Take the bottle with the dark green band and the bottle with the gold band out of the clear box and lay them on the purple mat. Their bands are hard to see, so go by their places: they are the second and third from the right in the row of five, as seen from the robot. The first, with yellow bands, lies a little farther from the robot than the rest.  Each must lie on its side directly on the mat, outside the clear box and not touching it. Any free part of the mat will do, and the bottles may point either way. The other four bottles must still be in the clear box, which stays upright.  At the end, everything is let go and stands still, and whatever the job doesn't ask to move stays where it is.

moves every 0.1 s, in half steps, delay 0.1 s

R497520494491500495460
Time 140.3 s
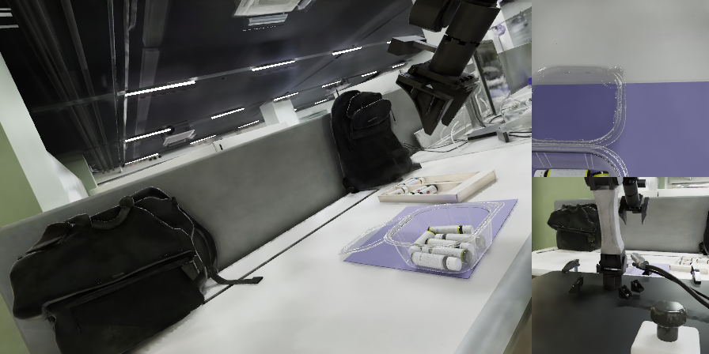C504 R584518381458568559583504555074

R493540484483500489460
R489566474470502479474
R488590464460502473500
R492604457454504468510
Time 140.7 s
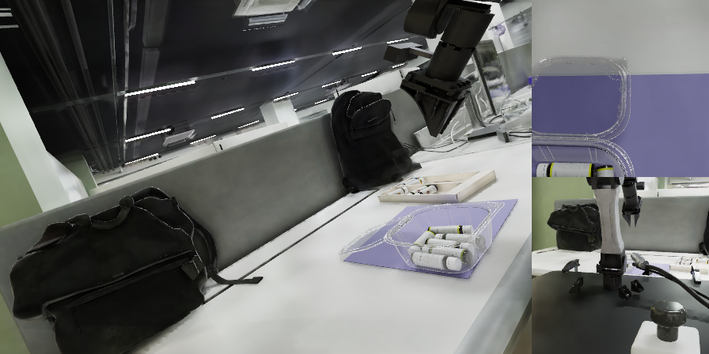C504 R582522380460573555583504555030

R498606453452506467500
R500596454456506469500
R500580459461506471500
R502566463468506475500
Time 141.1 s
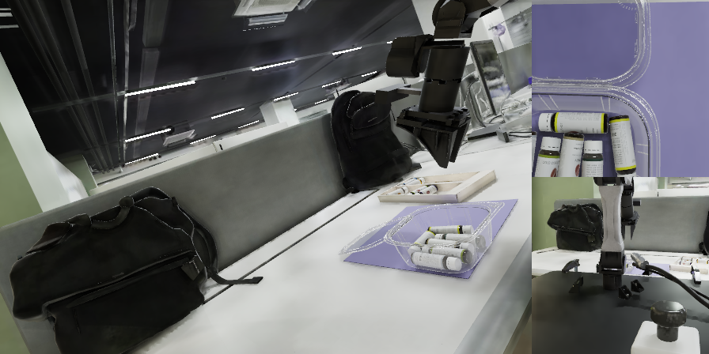C504 R579538375473589536584503554032

R506542473477504483500
R506536476481504485500
R505532478481504485500
R503534479481502485500
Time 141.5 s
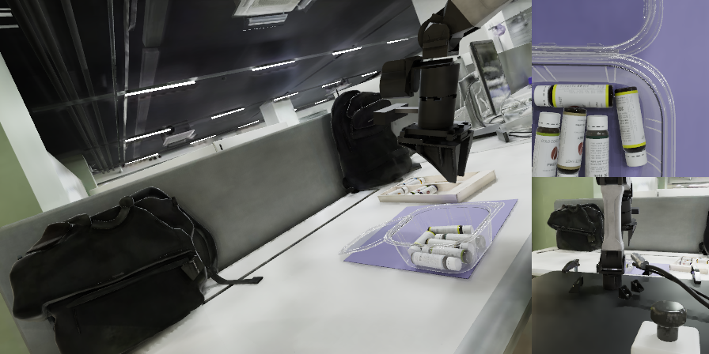C504 R579542372479593529585503553032

R503536479483502486500
R505532478484502487500
R504528480483502489500
R504528480483502489500
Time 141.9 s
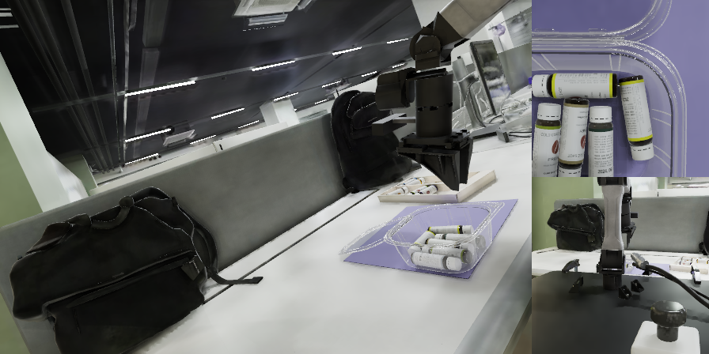C504 R578546371482595524585502552032

R503530481483502489500
R503524481487500490500
R504518484489500491500
R503512486492500493500
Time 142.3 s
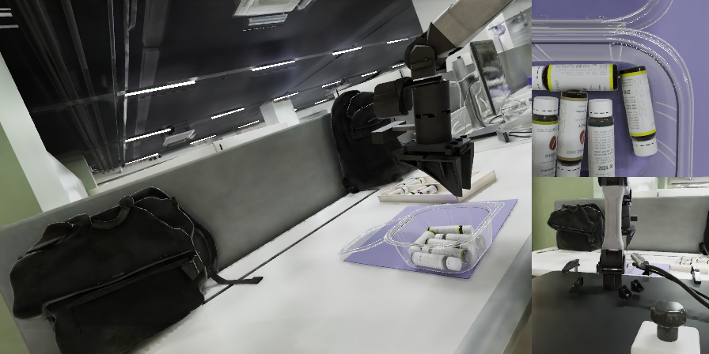C504 R578549370486597520586502551032

R505510487492500493500
R505512487492500493500
R505512487492500493500
R504510489493500496500
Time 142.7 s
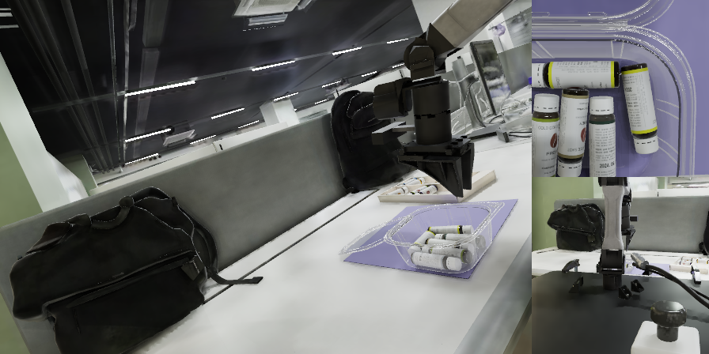C504 R578549370486597519586502551032

R504506493
R502502497
hold
hold
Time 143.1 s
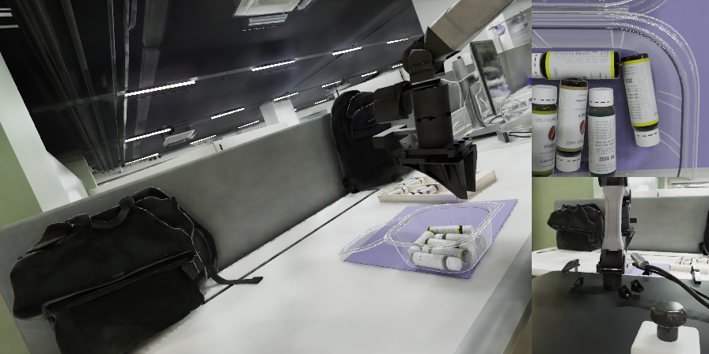C504 R578550369488598517586501551032

hold
R485518506
R471534511500498500500
R467560518
R467568523
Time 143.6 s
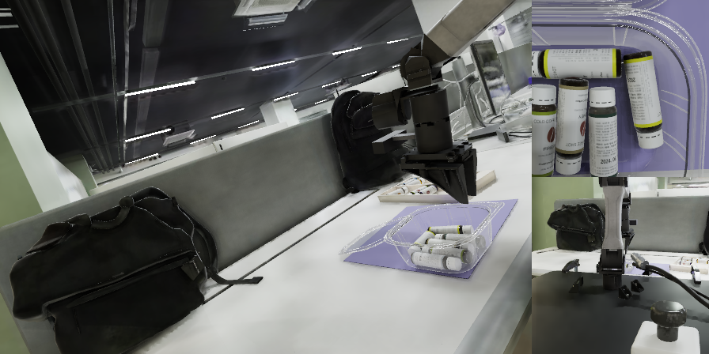C504 R577554369490598514586501552032

R473566524506500506500
R484548516506500506500
R487544511506500506500
R490538510507500504500
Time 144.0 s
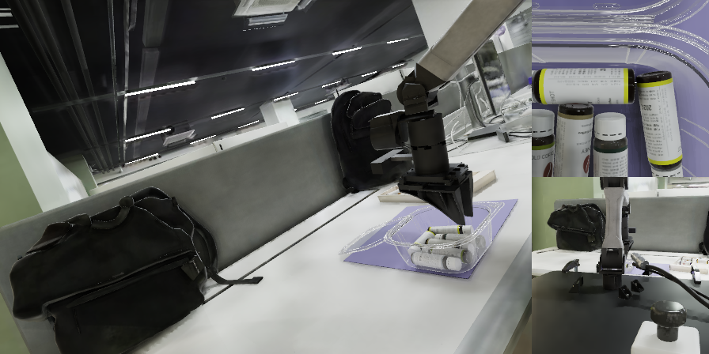C504 R574562370490598515586501552032

R491540509
R493538505
R495530504
R495526504
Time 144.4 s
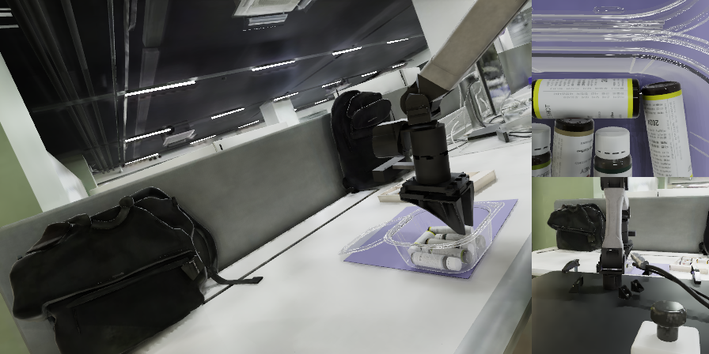C504 R574567371489598516586501552032

R495524504
R498528503
R500530500
R500528500
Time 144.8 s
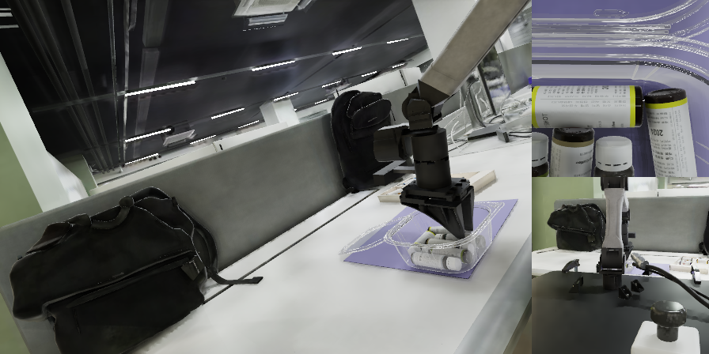C504 R573569372488598517586501552032

R500522500
R499514502
R500512500
R500510500
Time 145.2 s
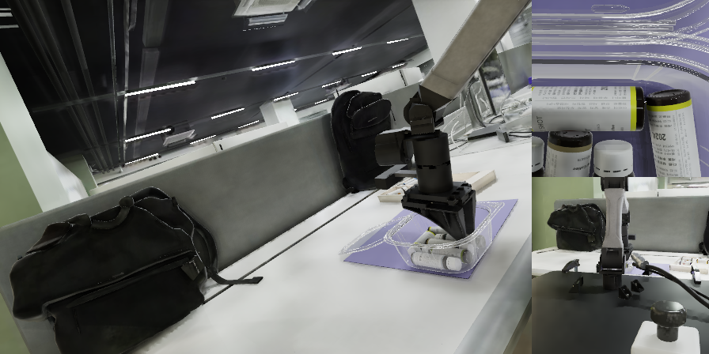C504 R573571372488598517586501552032

R500512500
R500508500
R500506500
hold
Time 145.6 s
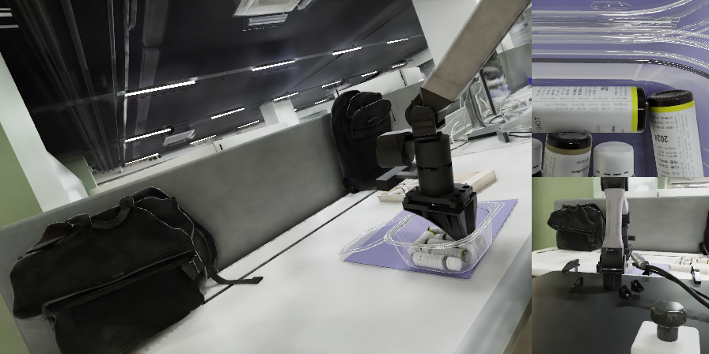C504 R573572371488598517585501552032

hold
hold
hold
R500500500498500499467
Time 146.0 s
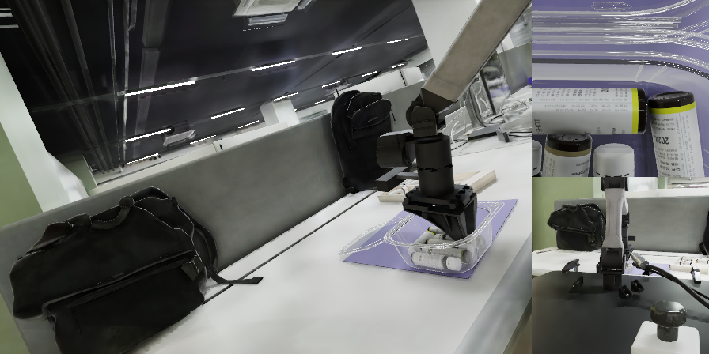C504 R573572372488598518585501552032

R500500500498500499467
R500498500498500499480
R502498501498500499482
R502500501498500499482
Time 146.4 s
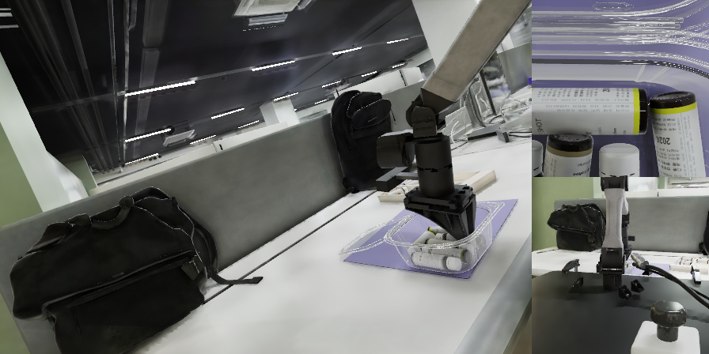C504 R573572371488598517585501552019

R502498501498500499482
hold
hold
hold
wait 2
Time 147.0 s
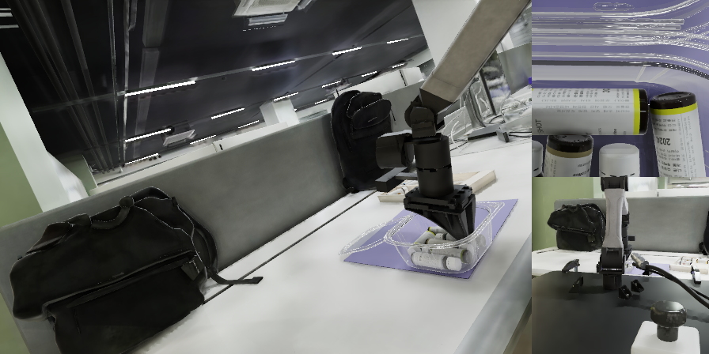C504 R573572371488598517585501552019

R501478498
R501458498
R500420500
R496386503
R515366522504514505490
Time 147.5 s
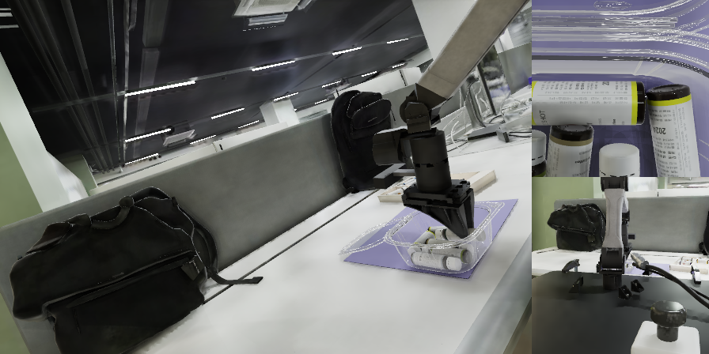C504 R573568371490598515585500552019

R538358539506528506490
R562394553504536505490
R575432555502536501490
R577462552498532499490
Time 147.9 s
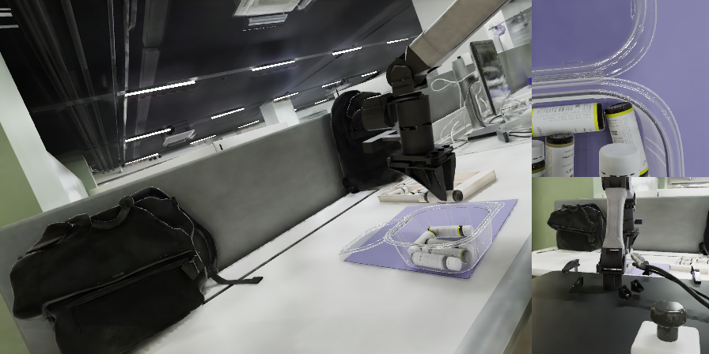C504 R577551380489598519591502541019

R552476531499520497490
R544490540500520500490
R545504550500522500490
R553512561500526500490
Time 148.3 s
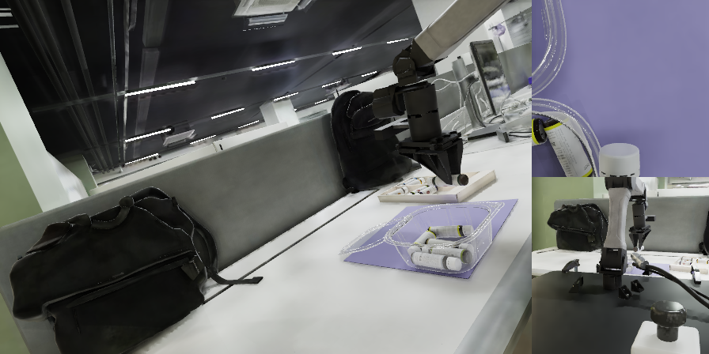C504 R587549387493598518596501528019

R543506551503522502490
R535520544506522501490
R526536544508522502490
R526556551508526502490
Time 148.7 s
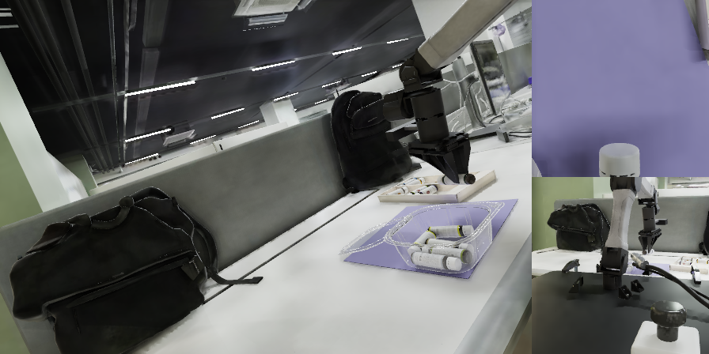C504 R594552394496598518599501516019

R523550540506522501490
R518554529506520501490
R504548521508514502490
R501548519510512503490
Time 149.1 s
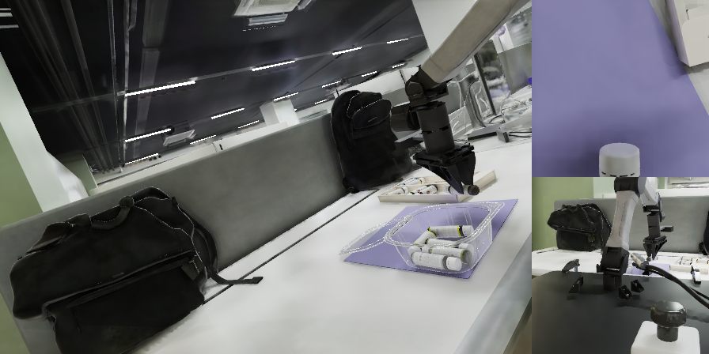C504 R597561397498599517600501507019

R499546518508512502490
R500536516509510500490
R500528516511508501490
R500522516511506501490
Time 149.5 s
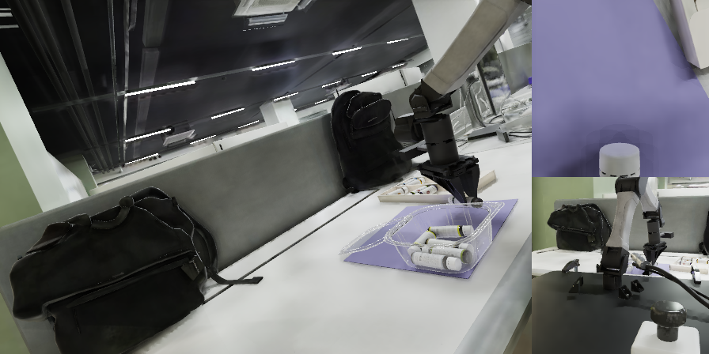C504 R597567398499599517600501503019

R501522514508504502490
R501520514506504501490
R500522512506504501490
R502522508506504501490
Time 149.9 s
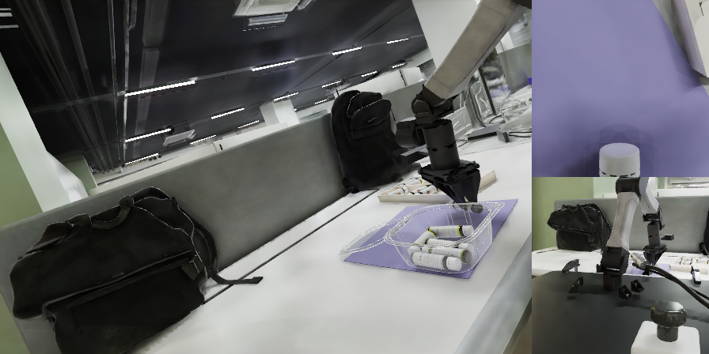C504 R597571399498598518600501503019

R503518506506504501490
R502512508506502501490
R501506510506502501490
R501504510506502501490
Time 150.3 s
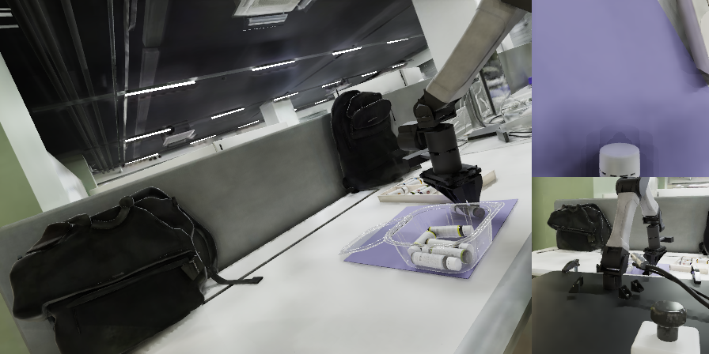C504 R597572398498598519600501502019

R502504508
R503504506
R504502505
R504502505
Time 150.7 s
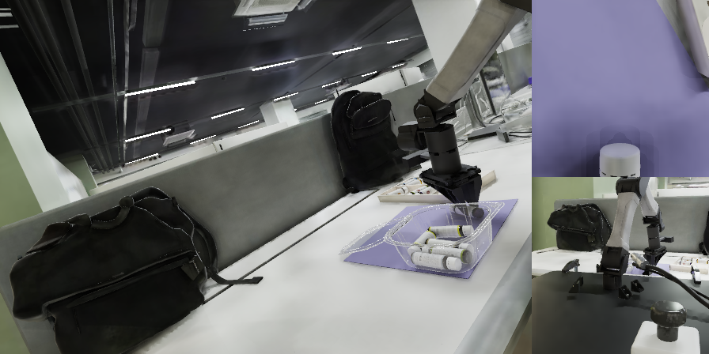C504 R597573399498598519600502502019

R504502505
R504502505
R504502505
R504502505
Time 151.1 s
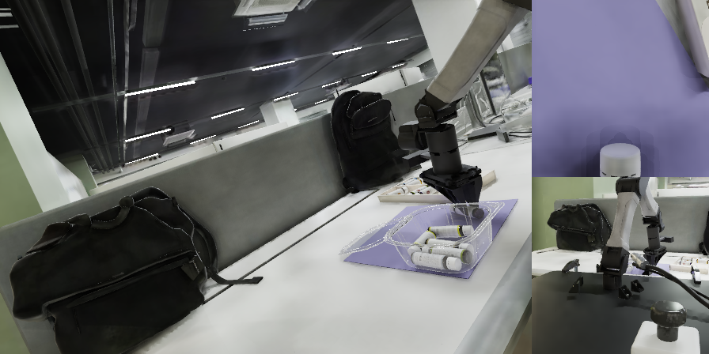C504 R597573399498598520600502502019

R504502505
R504500505
R504502505
R504500505
R504500505501502498516
R504500505501502498516
R504500505501502498515
hold
R498500495
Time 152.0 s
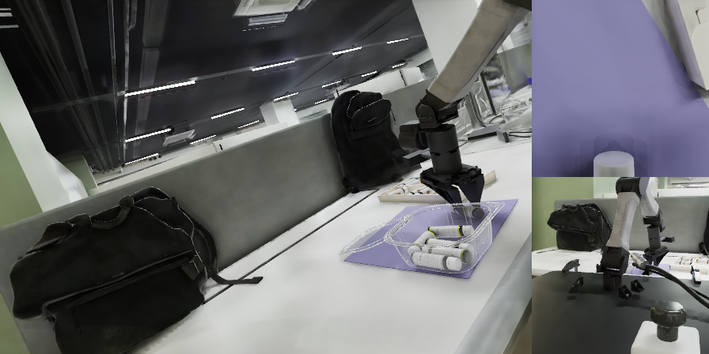C504 R598573400498598522600501501032

R498500495
R498500495
R498500495
R498478495
R497456496
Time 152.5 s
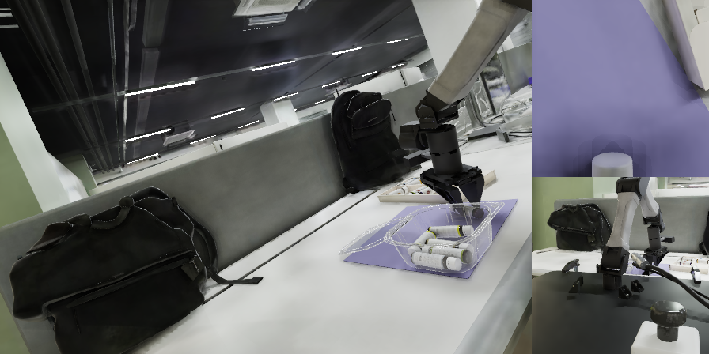C504 R598573400499598521600501501032

R497418498500496500500
R494384503503494502500
R478364478505482503500
R464352453509472505500
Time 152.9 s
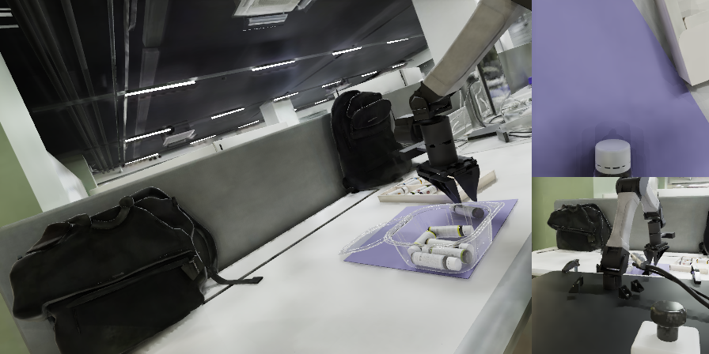C504 R597565400499598519600500501032

R451382427507466504500
R442418415505464503500
R443452413503468502500
R465476435500478500500
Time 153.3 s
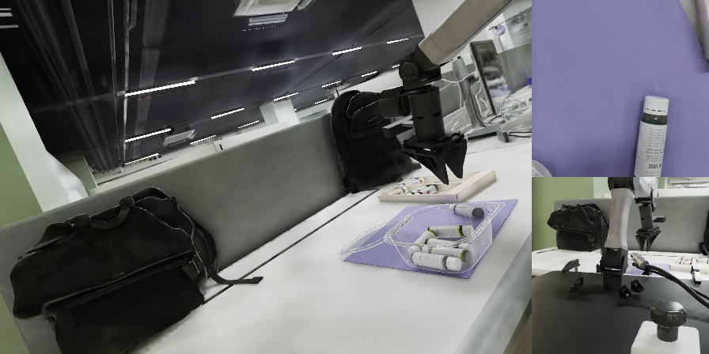C504 R589549392495597524599502516032

R468484434500480500500
R461484435503478502500
R456484430505478503500
R458480444509480505500
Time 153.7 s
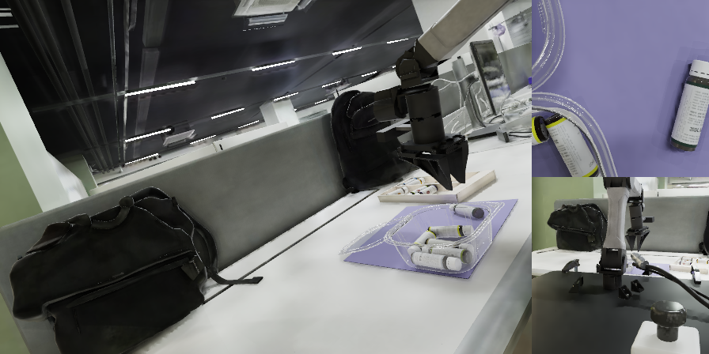C504 R583549382494598521596500527032

R463480459510486508500
R470482467510490508500
R472482473510490506500
R471482475510490506500
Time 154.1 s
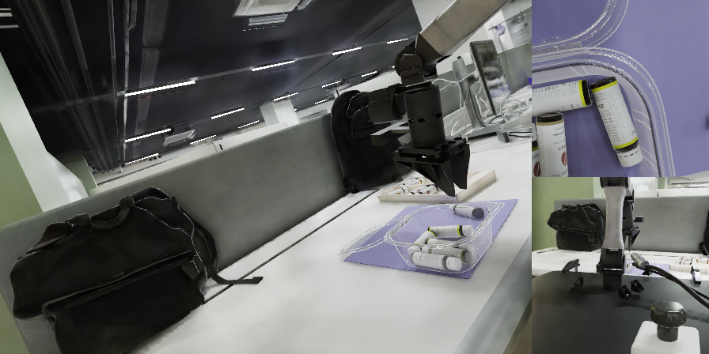C504 R578549374492598521593500536032

R473482478510492508500
R479482484508494507500
R484482487508496507500
R483482489508494507500
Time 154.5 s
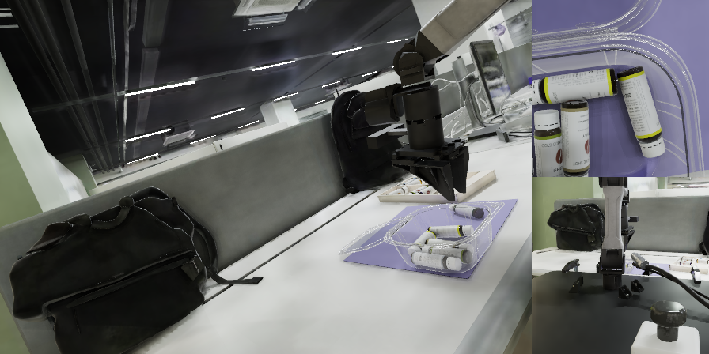C504 R574549370491597521592500540032

R483482486508494507500
R483482486510494508500
R486482488508496507500
R491482495508498507500
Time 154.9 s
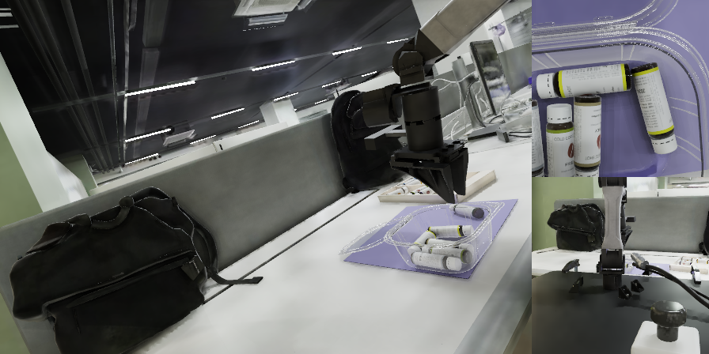C504 R573549367490597521591500542032

R494482499507498508500
R495482502508498507500
R493482501507498508500
R495482502507498508500
R496482500506498506500
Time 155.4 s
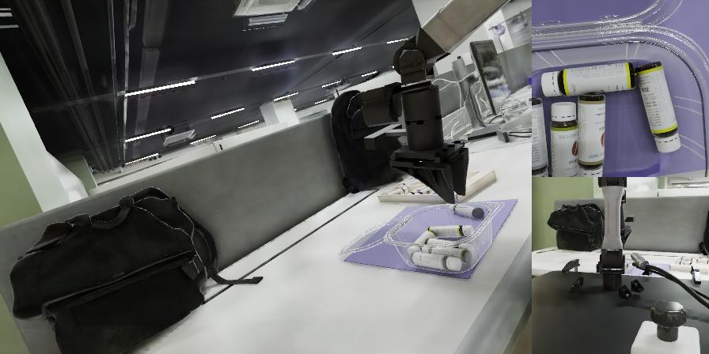C504 R572548368489597523591500542032

R496490500
R496498500
hold
hold
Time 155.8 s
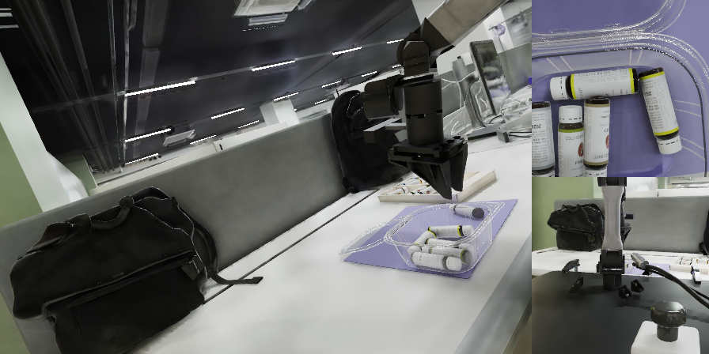C504 R572547367487596524590501543032

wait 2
R486526508500504500500
R471552516500506500500
R470556518498508499500
R473576515497506498500
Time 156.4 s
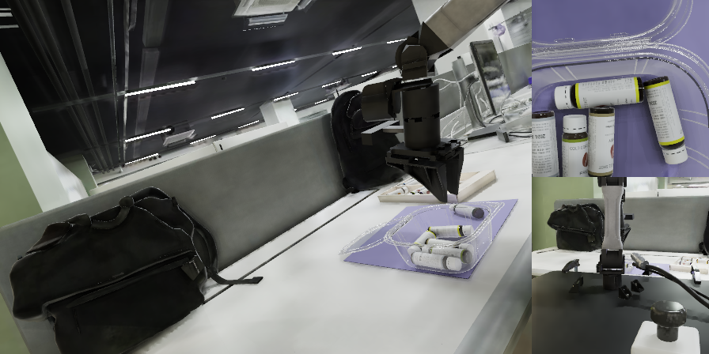C504 R569551369487596525591501542032

R480576516
R482574515
R485556515
R489548512
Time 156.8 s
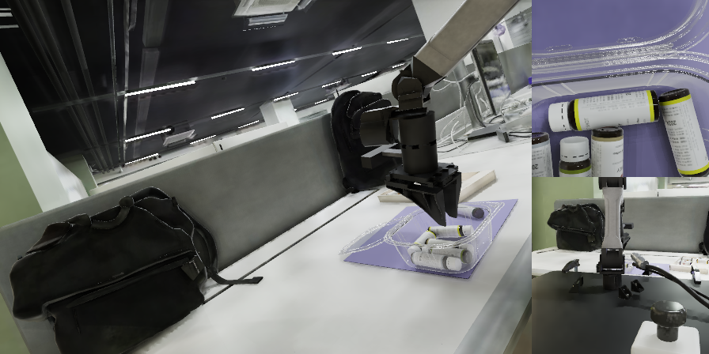C504 R567560370488596524591501541032

R492542507
R495544504
R499544502
R499536502
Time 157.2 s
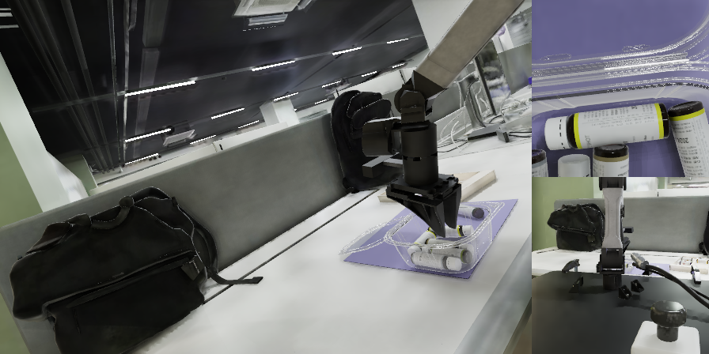C504 R566565371487596525591502541032

R499530502
R500530500
R503532499
R504536497
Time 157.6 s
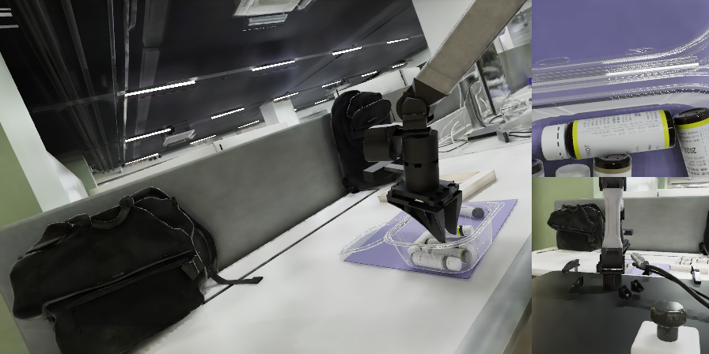C504 R565567372486596526591502541032

R504534497
R504526497
R505526496
R506524494
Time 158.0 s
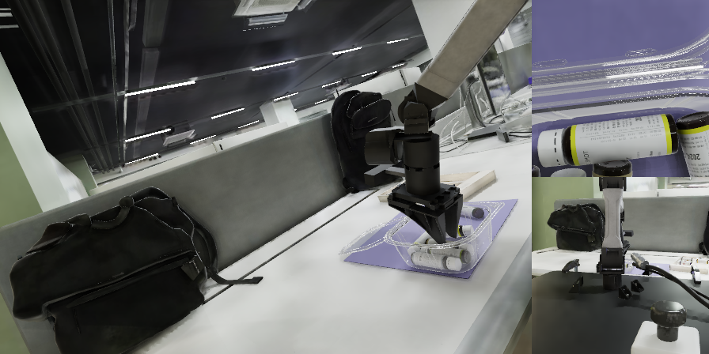C504 R565569372486595527591502541032

R506524494496502495500
R506520494496502495500
R506518494
R506516494
